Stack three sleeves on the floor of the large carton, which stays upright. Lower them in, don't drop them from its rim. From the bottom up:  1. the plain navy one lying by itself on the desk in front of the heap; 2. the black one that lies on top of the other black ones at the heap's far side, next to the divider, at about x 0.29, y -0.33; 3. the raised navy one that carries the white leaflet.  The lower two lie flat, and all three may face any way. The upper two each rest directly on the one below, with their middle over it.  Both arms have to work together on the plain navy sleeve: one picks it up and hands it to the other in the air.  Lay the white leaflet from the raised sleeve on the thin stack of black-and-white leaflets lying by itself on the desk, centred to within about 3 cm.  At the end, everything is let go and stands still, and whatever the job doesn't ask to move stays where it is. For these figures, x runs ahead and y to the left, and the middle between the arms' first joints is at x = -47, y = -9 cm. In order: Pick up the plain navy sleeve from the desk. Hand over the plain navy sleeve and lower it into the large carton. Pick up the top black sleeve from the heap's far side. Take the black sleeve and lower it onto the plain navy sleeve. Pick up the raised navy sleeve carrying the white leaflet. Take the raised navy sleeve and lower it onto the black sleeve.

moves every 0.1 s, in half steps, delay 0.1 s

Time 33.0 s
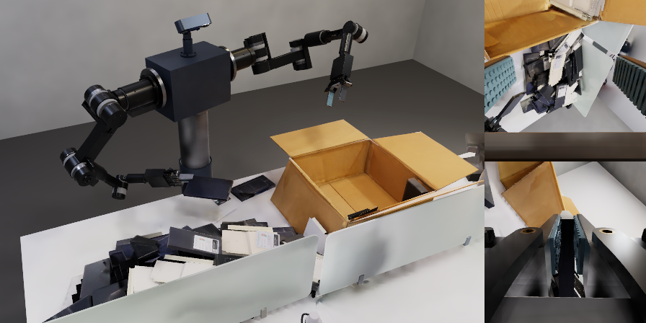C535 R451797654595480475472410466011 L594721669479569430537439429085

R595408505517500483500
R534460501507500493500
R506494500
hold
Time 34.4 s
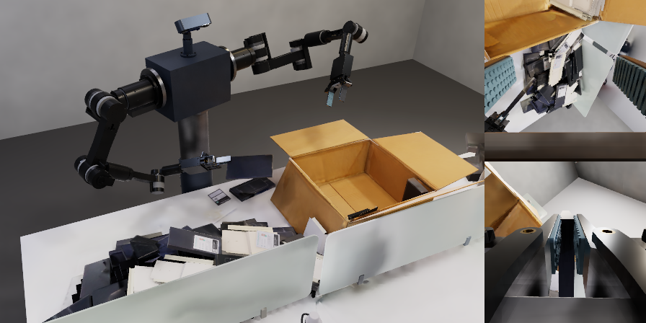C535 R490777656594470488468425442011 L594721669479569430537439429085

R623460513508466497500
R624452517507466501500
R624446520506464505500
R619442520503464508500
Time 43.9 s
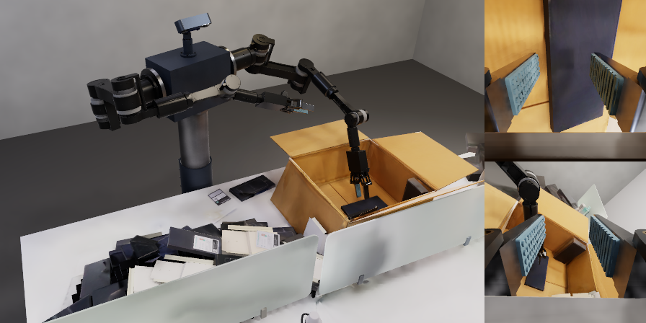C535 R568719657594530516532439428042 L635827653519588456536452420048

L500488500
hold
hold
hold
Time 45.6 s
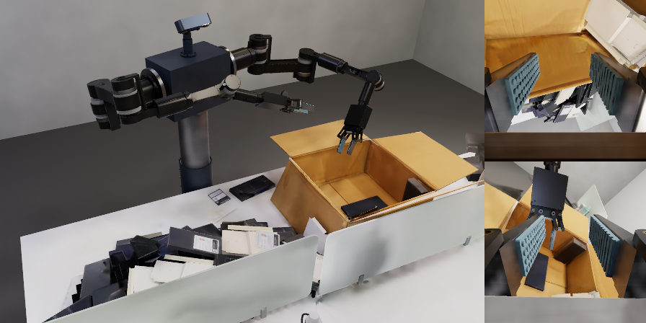C535 R568719657594530516532439428042 L605766658459569441553465422048

L428280548458530529500
L434290565457530524500
L442306577457528518500
L448330582461528513500
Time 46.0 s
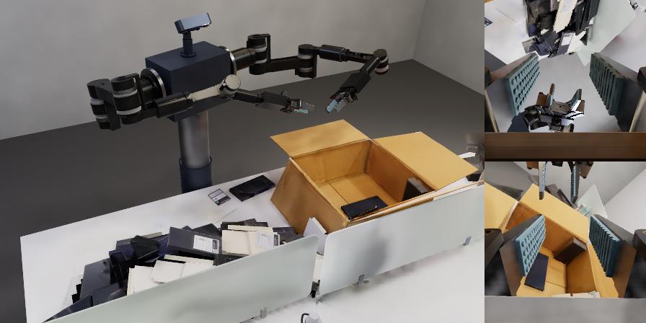C535 R568719657594530516532439428042 L589720669434539436544452424048

L459362582465524509500
L469388574471520506500
L479424556479514503500
L488458532486508501500
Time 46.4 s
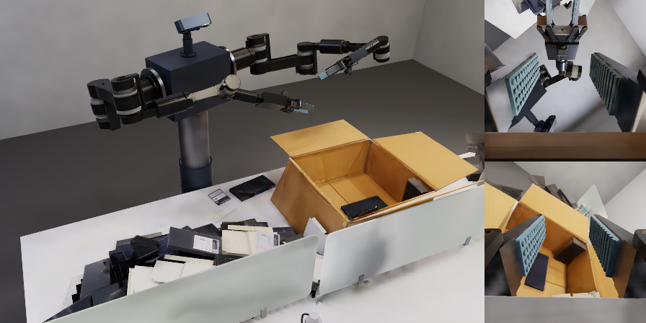C535 R568719657594530516532439428042 L581693685421520442535437431048

L496484513494504500500
hold
hold
hold
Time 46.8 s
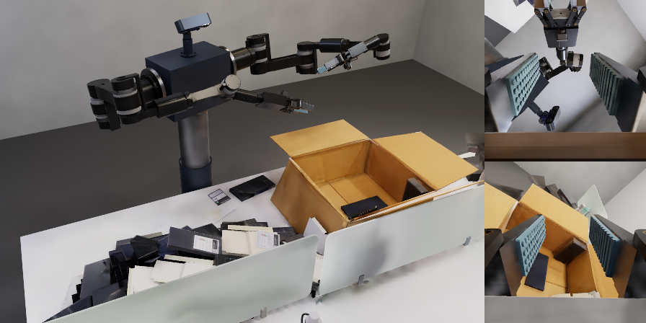C535 R568719657594530516532439428042 L580689688420517443534434433048

hold
R506516473495504503500
R523560397482516508500
R529622303467532516500
R509684226453544528500
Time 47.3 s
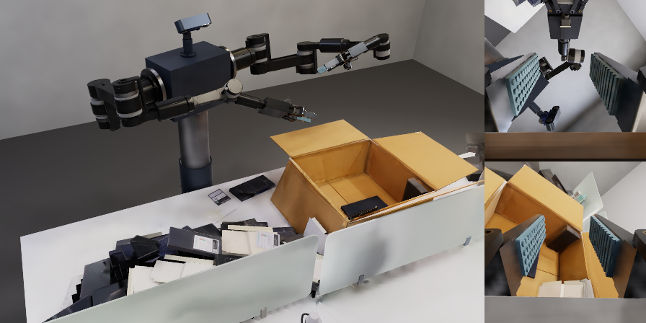C535 R571728641593535505529432432042 L580689688420517443534434433048

R496622327471528520500
R466642316468530527500
R413714229447540547500
R431644323469528531500
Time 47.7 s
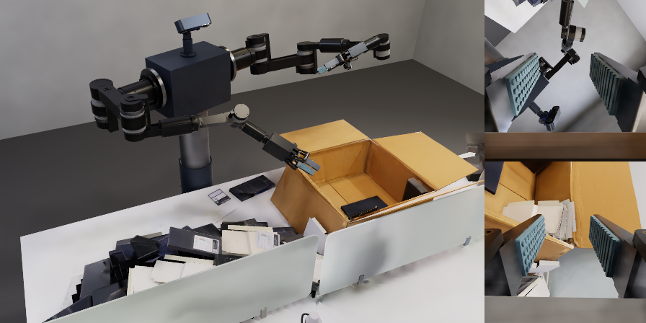C535 R566762592580550468529420448042 L580689688420517443534434433048

R405640348471526536500
R356672310457530551500
R343656330464528549500
R394594405479516532500
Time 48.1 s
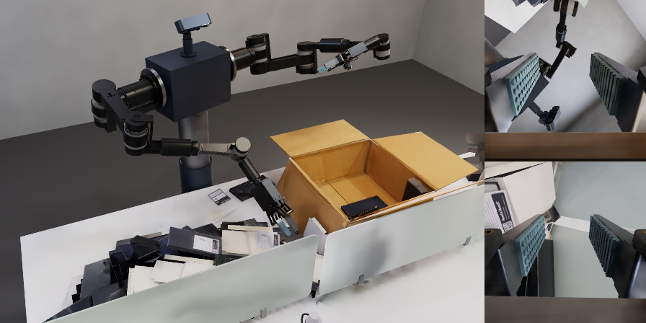C535 R541795552552558437545419463042 L580689688420517443534434433048

R459536468494506513500
R491508495
hold
hold
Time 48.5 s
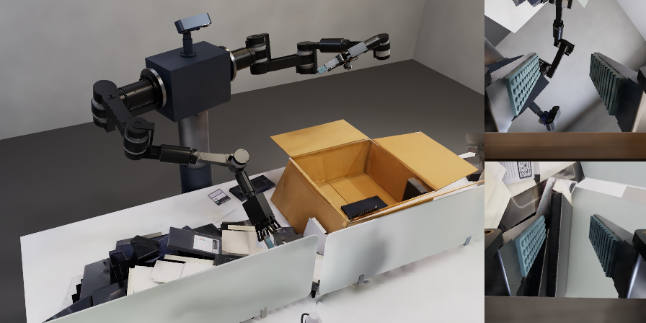C535 R531803544543559432552422466042 L580689688420517443534434433048

hold
R507514493503498500500
R517542481507494501500
R523560472507492501500
R519548476506494500500
R509520492
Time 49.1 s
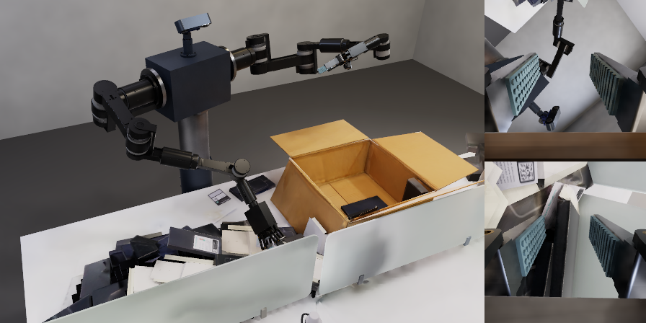C535 R535811540546561436554423465042 L580689688420517443534434433048

R503506500
hold
hold
hold
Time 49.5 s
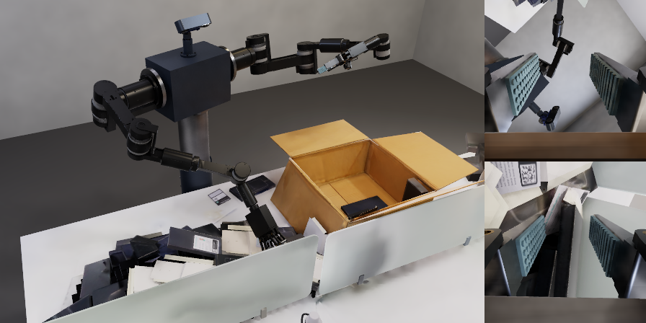C535 R536813539547562437554423465042 L580689688420517443534434433048

hold
R504502490
R507504477501500501500
R510506474
R509502484
R512502487
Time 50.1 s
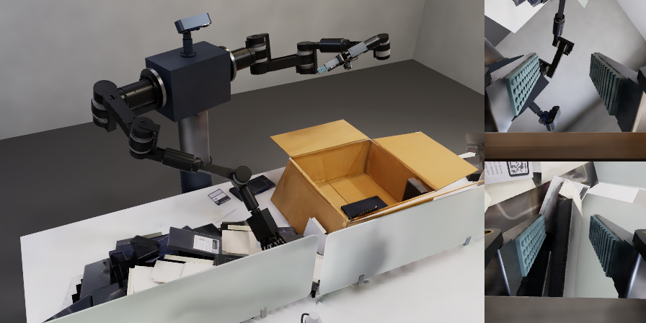C535 R537814535546563437554424464042 L580689688420517443534434433048

R517504483
R511504491
R511502491
R516502482
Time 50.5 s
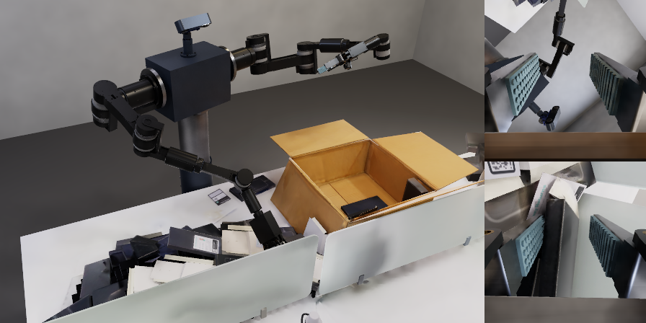C535 R540815532546563437554424464042 L580689688420517443534434433048

R512500489
R507498498501498499495
R504500498501498499495
R501500496500500500495
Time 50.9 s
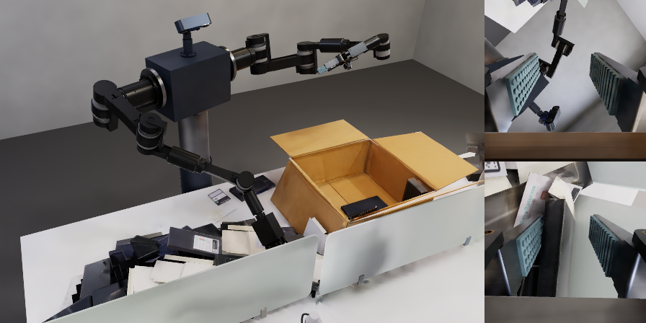C535 R542815530547563438554424464040 L580689688420517443534434433048

R503498500500500500494
R501496501500500500495
R501494499500500500494
R503494497500500500494
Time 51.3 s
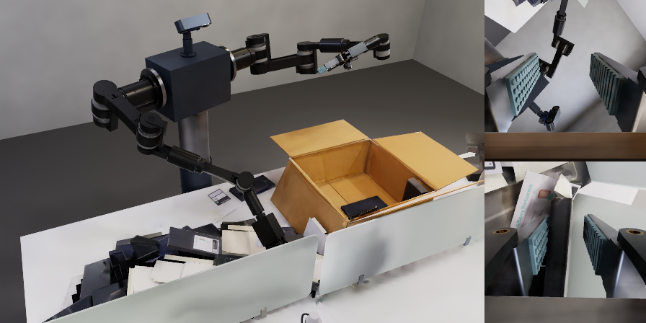C535 R542815530547563438554424464031 L580689688420517443534434433048

R504492498500500500495
R499486507500500500494
R495480514500500500494
R492478515500500500495
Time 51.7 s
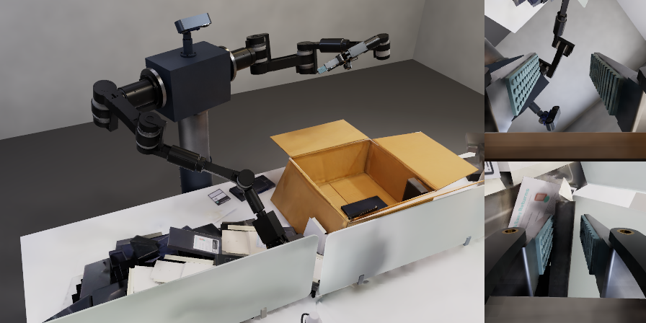C535 R542812531547563438554424464023 L580689688420517443534434433048

R491478513500500500494
R491478513500500500494
R491478513500500500495
R492476515500500500494
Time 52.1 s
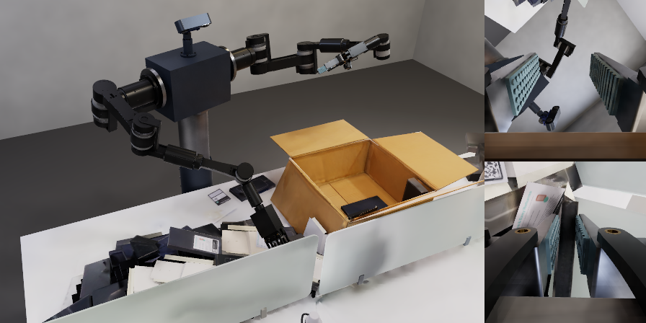C535 R541808535547563438554424464015 L580689688420517443534434433048

R493484507500502500495
R495486509500500500495
R494482513499500501507
R492478515
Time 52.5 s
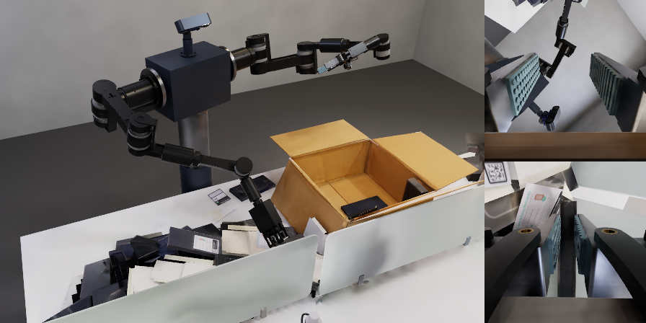C535 R539804537547563438555424464013 L580689688420517443534434433048

R492478515
R492478515
R492478515
R491478516
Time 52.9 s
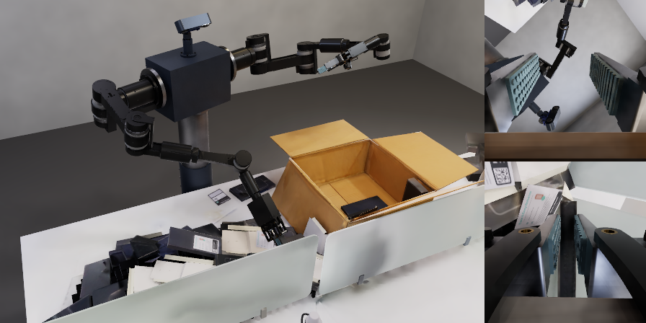C535 R538799541546563438555424464013 L580689688420517443534434433048

R495484509
R499494501
hold
hold
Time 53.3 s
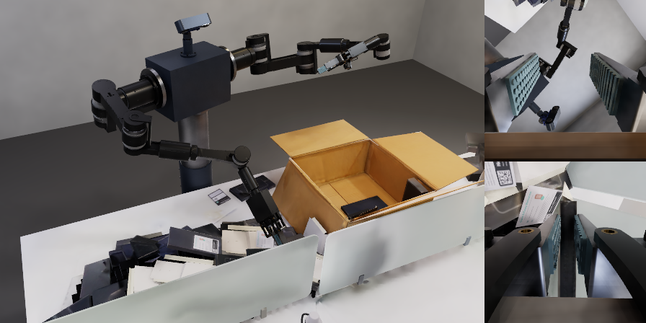C535 R537797542546563438555424464013 L580689688420517443534434433048

hold
R510496509504498493500
R537484528512496478500
R565466553523492462500
R582448579536488451500
R582430595541488448500
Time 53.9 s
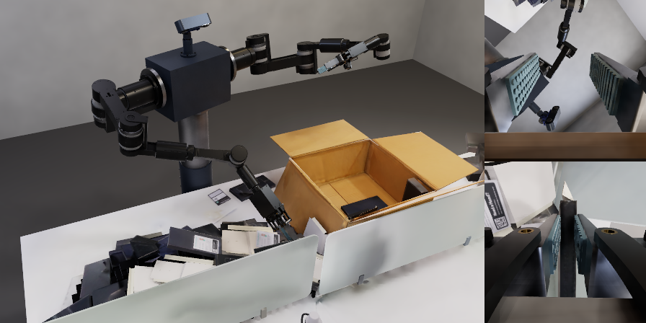C535 R547792551562559448540420455013 L580689688420517443534434433048

R574418604544486448500
R557416605543484455500
R534432582535488467500
R518454551523492480500
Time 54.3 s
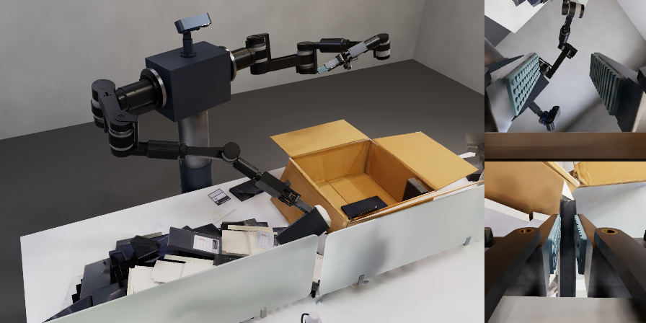C535 R561776573585546473517428433013 L580689688420517443534434433048

R505482518507496493500
hold
hold
hold
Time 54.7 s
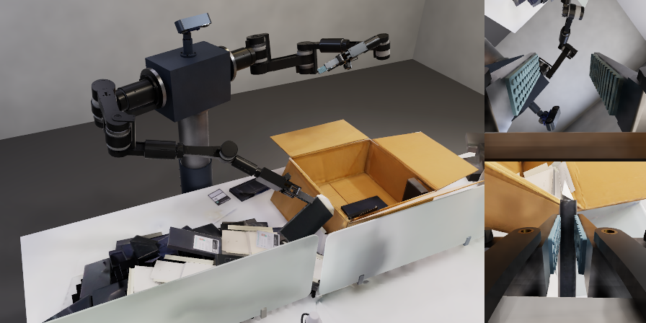C535 R563772577588542478515431429013 L580689688420517443534434433048

hold
R505494507501498499500
R519476530504492493500
R533450562505484486500
R543424592506476478500
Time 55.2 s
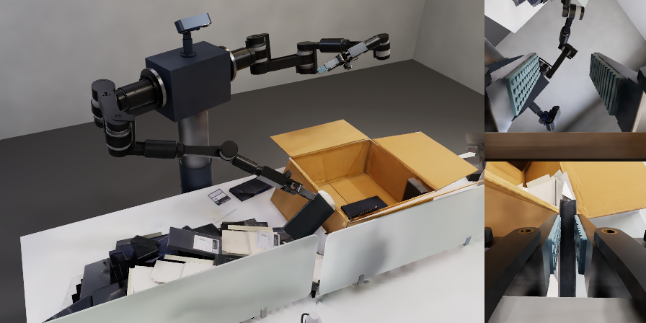C535 R565768582591539483515432428013 L580689688420517443534434433048

R548398621508470473500
R543378641511466470500
R533364655511462467500
R515352669511458464500
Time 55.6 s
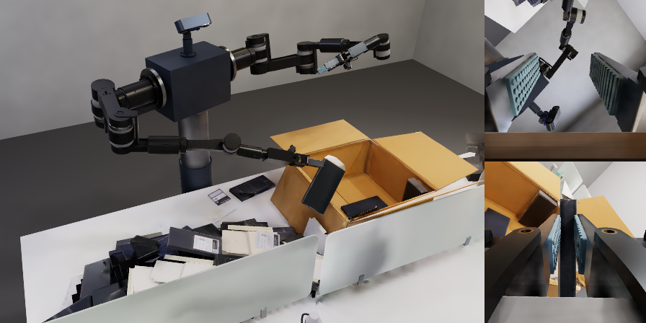C535 R575745608598519507518433428013 L580689688420517443534434433048

R494342677512454463500
R471342673515454462500
R451348666514454464500
R432354657512456465500
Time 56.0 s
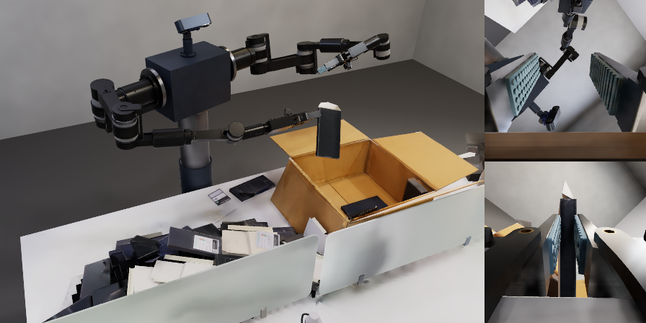C535 R572712646591490540524435428013 L580689688420517443534434433048

R420368640511458467500
R417388616511462472500
R419408594509466475500
R426426573507472480500
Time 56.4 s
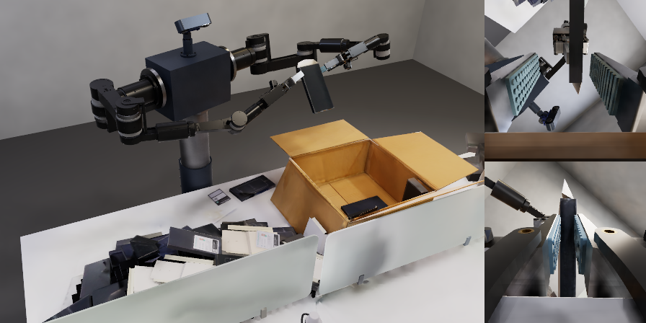C535 R555685674570467563531434431013 L580689688420517443534434433048

R442446553505480486500
R465470530502488491500
R487490512
hold
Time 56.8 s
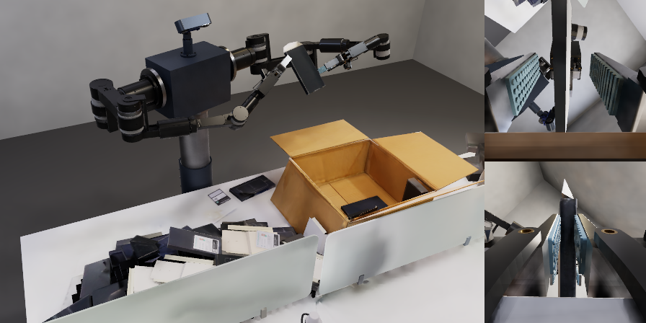C535 R545676684558459570533433433013 L580689688420517443534434433048

hold
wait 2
L491504495
L472510480
L451514467
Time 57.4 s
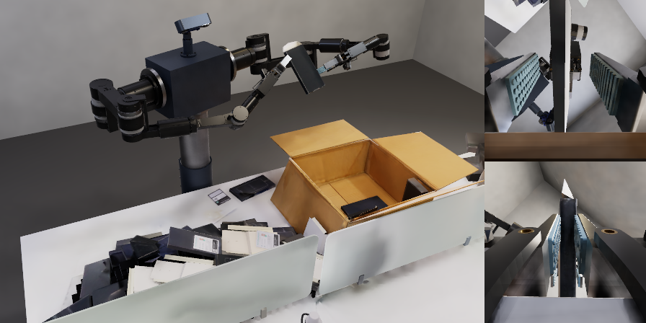C535 R545676684558459570533433433013 L579690687420517443533434433048

L439518464
L437518468499500499500
L458512481
L484504494
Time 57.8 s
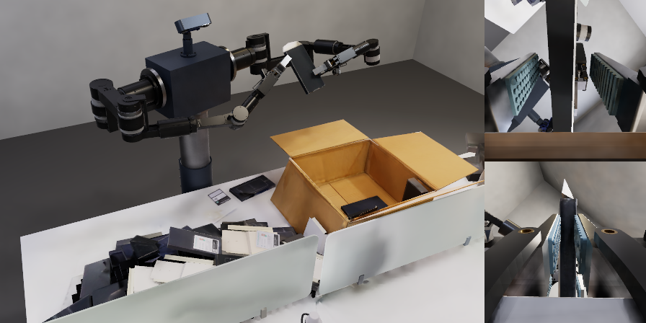C535 R545676684558459570533433433013 L567693680420517443533433433048

hold
hold
hold
hold
L500500500500500500460
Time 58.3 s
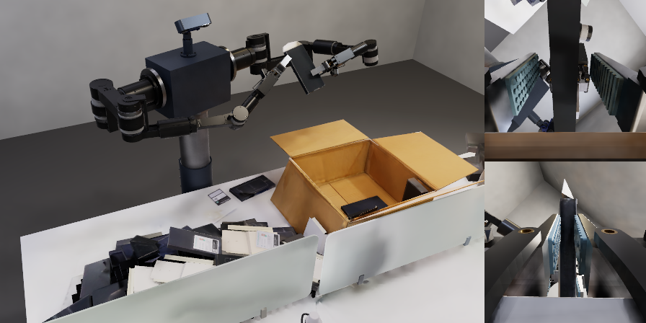C535 R545676684558459570533433433013 L565693680420517443533433433048

L500500500500500500460
L500500500500500500471
L501500499500500500491
hold
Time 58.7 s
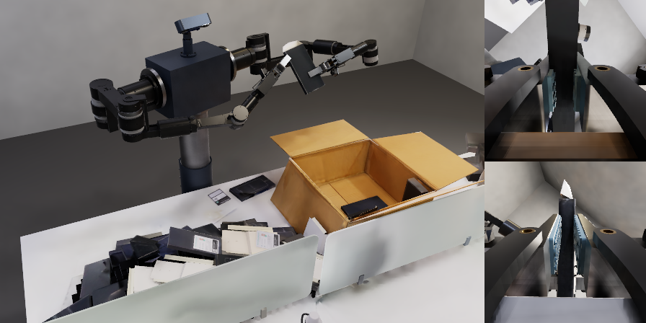C535 R545676685558459571534433434012 L566692679420517443534434433010

hold
hold
hold
R501500499500500500540
R500498500500500500540
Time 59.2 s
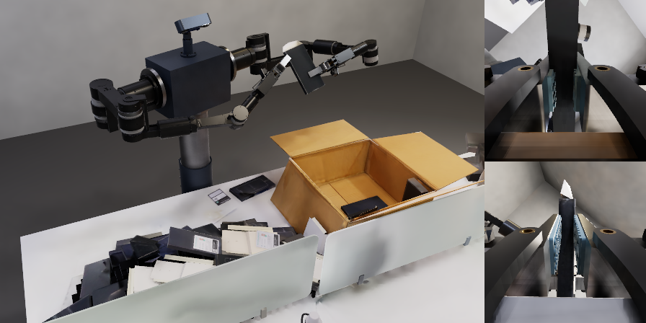C535 R545676685558459571534433434016 L566693680420517443533433433010

R500498500500500500536
R500500500500500500517
R500500500500500500506
hold
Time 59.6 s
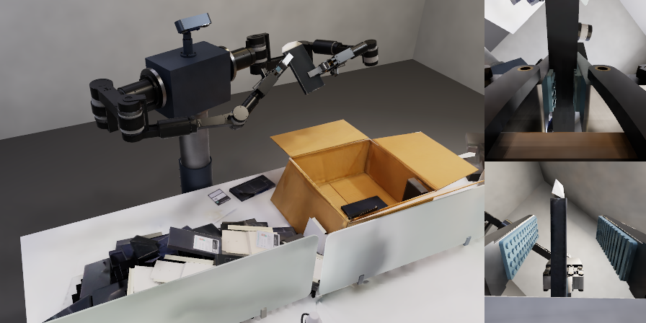C535 R545676684558459570534434433056 L565693680420517443533433434011

hold
L503506494501498499500
L512528478507494498500
L524560455515486495500
L538592437524480492500
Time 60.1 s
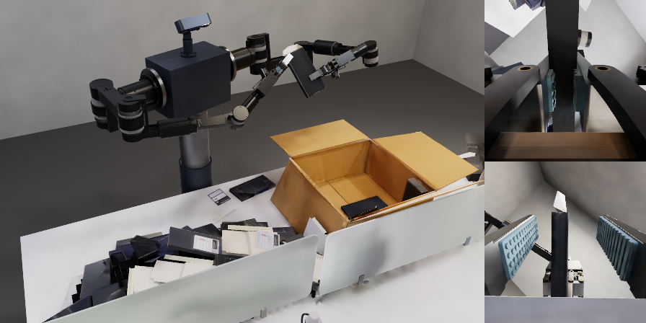C535 R545676684558459570534434433056 L567697676422520441534435432011

L551620428529476488500
L564644423530474484500
L575666425533470481500
L585680432534468477500
